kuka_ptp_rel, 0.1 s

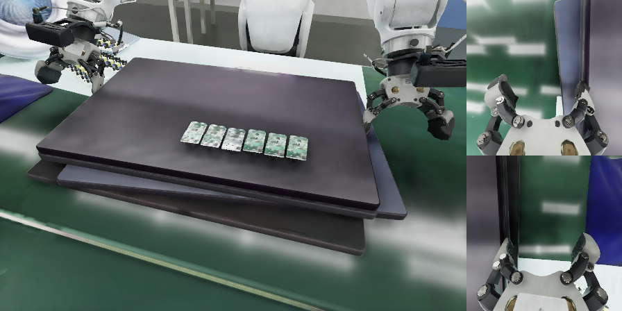R joints -70 -67 80 -85 -76 6 52, 539 -332 47, 67 -9 -74, 3 -99 14, 119. L joints 79 -88 -97 -90 94 -4 -51, 500 342 43, 66 15 -74, 7 -99 -14, 118. Camera 955 150 364, -70 -19 -68, -27 96 1

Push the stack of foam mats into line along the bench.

R: PTP_REL {A1 1.04, A2 -0.27, A3 -0.45, A4 1.17, A5 0.01, A6 -0.60, A7 -0.23}
R: GRIP(120.2)
L: PTP_REL {A1 0.38, A2 -0.20, A3 -0.23, A4 -0.40, A5 0.13, A6 0.72, A7 -0.09}
L: GRIP(120.2)
